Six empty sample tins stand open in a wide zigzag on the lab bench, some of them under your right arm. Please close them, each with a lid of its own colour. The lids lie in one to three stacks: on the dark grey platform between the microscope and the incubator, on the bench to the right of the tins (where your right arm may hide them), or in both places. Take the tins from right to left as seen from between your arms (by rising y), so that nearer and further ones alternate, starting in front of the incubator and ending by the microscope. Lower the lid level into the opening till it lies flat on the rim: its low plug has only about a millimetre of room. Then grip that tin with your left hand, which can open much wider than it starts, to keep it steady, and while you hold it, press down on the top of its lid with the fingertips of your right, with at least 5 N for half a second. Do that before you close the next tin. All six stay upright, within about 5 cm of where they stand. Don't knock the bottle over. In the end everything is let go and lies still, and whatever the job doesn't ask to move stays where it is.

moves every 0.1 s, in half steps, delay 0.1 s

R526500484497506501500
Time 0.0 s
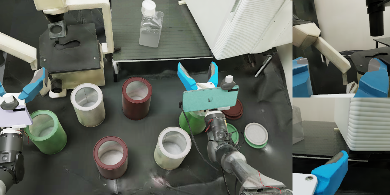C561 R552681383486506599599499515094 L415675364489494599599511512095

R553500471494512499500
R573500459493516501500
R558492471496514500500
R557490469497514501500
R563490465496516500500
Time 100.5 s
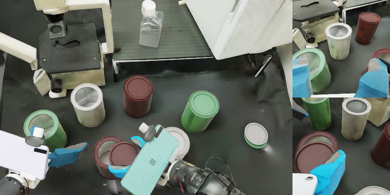C561 R493687306434562543555500584083 L451683315528556578594500467094

R499494502
R501494503
R499496502
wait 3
R487504507502500501500
R480508512503498499500
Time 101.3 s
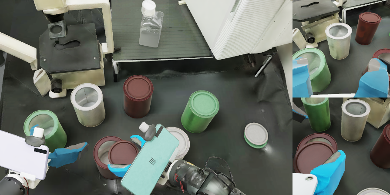C561 R493686307434561543555500584083 L451683315528556578594500467094

R476512517
R476514512503496499500
R479512510504496500500
R484508505504496500500
R487514500
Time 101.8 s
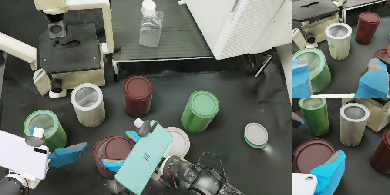C561 R488687310433559545555500583083 L451683315528556578594500467094

R488524496500494496500
R488528496498496495500
R490528497498496495500
R496524495
R498520495
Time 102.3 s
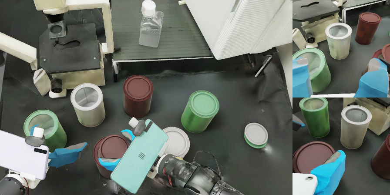C561 R486688311433559544554499584083 L451683315528556578594500467094

R501518494
R501518494
R501518494
R502518492
R501516494
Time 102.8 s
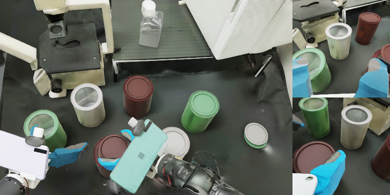C561 R486689311433559544554499584083 L451683315528556578594500467094

R500510496
R499504497
hold
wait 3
R491502500500498500500
R482506500500496500500
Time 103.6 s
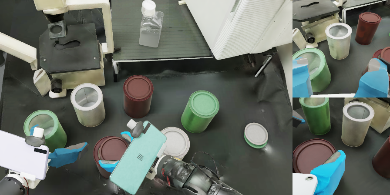C561 R486690311433561543553498585083 L451683315528556578594500467094

R480508499
R483508498
R491504500
R496502503
hold
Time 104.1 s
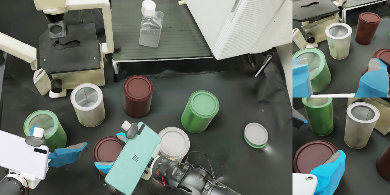C561 R483692310432560542551498586083 L451683315528556578594500467094

hold
R502500501500500500514
R502502501500500500512
R502502501501500498507
hold
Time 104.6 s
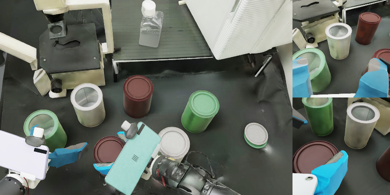C561 R482692310432560542551498586093 L451683315528556578594500467094

hold
hold
hold
hold
R504488497
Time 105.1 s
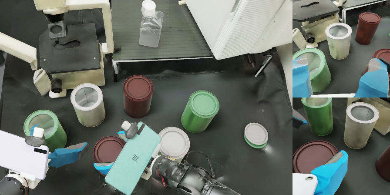C561 R483692310432560542551498586093 L451683315528556578594500467094

R507476495
R517474498500502500460
R524472501502504501460
R521476504502502501460 L523504478500510500500
R513482505502502501460 L545510458500520500500
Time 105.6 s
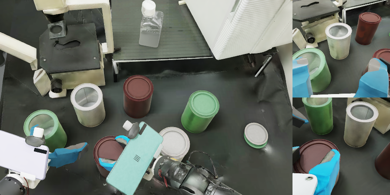C561 R485690309433562542552498586052 L451683315528556578594500466094

R507484504502502501460 L557516446498526499500
R504484502501502503472 L561532439496528500500
R504484502501502503491 L563544436495530502500
R504484502 L560546437495528502500
R502486501 L562554446495526502500
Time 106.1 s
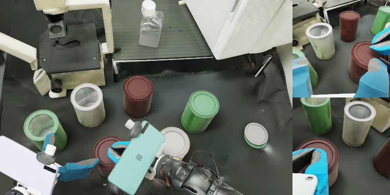C561 R486690310434562542552498585000 L462685306542554573587501450094

R502492501 L561558457497524501500
R502496501 L555556468497522501500
L552554495499516502500
L554552521500510500500
L553554532500506500500
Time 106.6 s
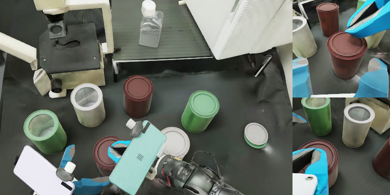C561 R486688310433561543552498585000 L474694300552555566578501438094

L544548532
L535540527
L526534523
L522532518
L514528507
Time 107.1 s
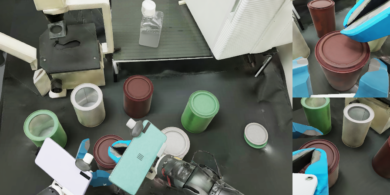C561 R486688310433561543553498585000 L481701307553554565577500437094

L506520501
R500510500 L503518495496502503488
R500520500 L501518494496502503488
R500526500 L501518494496502503490
R500526500 L501518494495502502491
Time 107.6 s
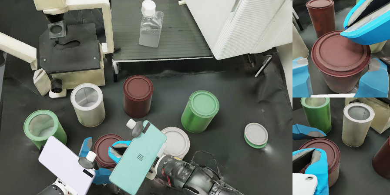C561 R486689310433561543553498585000 L483702308553554565577500436093

R497524501 L499516493495500502491
R496522503 L498516495
R496524503 L497516494
R499528502 L497514494
R500534500 L498512495
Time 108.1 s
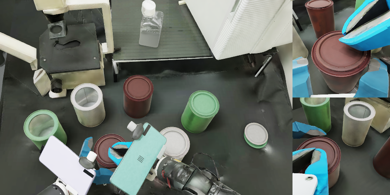C561 R486691310432560543553498585000 L483702308554554565577500436093

R503540499 L498512495
R505538496 L498510495
R505538494497500494500 L498508495
R507538495495500493500 L498508495
R507538495495500493500 L498508495
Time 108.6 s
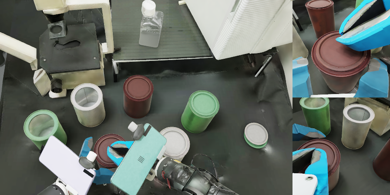C561 R485691311431557544553498585000 L483702308554554565577500436093

R508538493496498491500 L498508495
R506538492495498493500 L498508495
R506536492495498493500 L497508496
R508536493495500493500 L497506496
R511534492493500492500 L497506496
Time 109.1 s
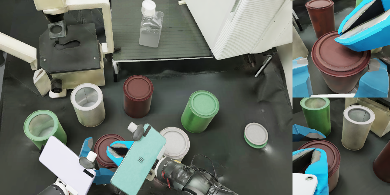C561 R484691311430556544552497585000 L483702308554554565577500436093

R511530492493500492500 L497506496
R511526492495500493500 L497506496
R509524491497500494500 L497506496
R508522493497500494500 L497506496
R510522494497500494500 L499506497
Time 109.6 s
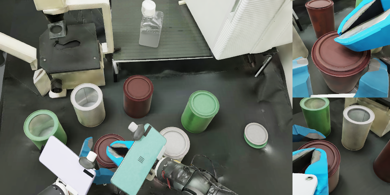C561 R484691311430556545553498585000 L483702308554554565577500436093

R510522494497500494500 L499504497
R510522494497498494500
R510522494497498494500
R508522493497498492500
R508520493497500494500
